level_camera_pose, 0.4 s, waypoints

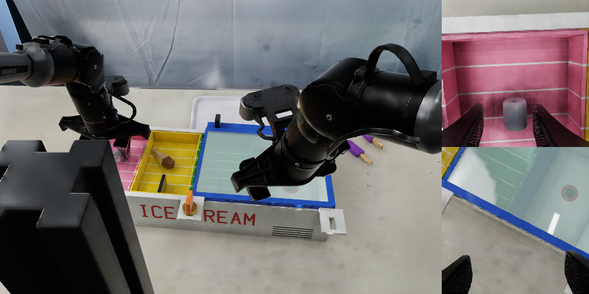R 81 413 390, -14 92 38, 91 -2 41, 74. L -206 513 566, 4 98 18, 99 -1 -17, 40. Camera 592, 0 66 75, 100 0 0
R520603348486592538591498541074 L448628391504598518599499483040

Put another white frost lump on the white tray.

R532610337486591539594500534074 L449630392504598518599499483000
